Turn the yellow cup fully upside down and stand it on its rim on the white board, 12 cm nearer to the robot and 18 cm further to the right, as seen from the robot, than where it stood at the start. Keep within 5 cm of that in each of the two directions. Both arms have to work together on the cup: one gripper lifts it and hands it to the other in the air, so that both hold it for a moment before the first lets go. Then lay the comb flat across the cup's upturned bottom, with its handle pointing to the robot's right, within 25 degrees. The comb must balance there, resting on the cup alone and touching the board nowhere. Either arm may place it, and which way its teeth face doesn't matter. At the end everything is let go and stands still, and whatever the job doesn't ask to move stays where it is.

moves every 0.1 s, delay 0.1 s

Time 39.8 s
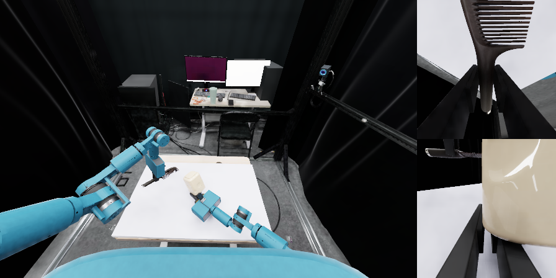C538 R472691366426516566566498575006e578649268 L423671376486598489569501427018e398611320 E500537

hold
hold
hold
hold
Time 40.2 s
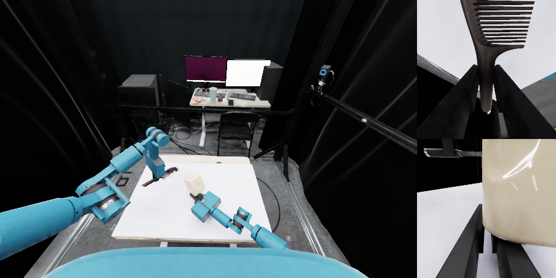C538 R472691366427517566567500574006e577649268 L423671376486598489569501427018e398611320 E500537

R500504500 L500501500500493500490
R500510500 L501501500500486500490
R500512500 L501500500500485500490
R499510501501499500494 L501500500500485500490
R499510501 L500500500500485500490
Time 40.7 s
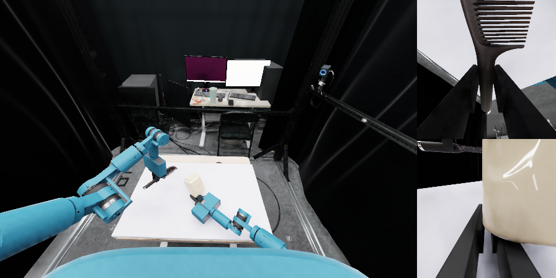C538 R472695366427516566567499575006e575649268 L423671375489598486582501442018e399611320 E500537

R500511500e486499497 L500500500500485500490
R500509500e488499496 L501500500500485500490
R499506501 L501500500500485499490
R499504500 L500500499500485499490
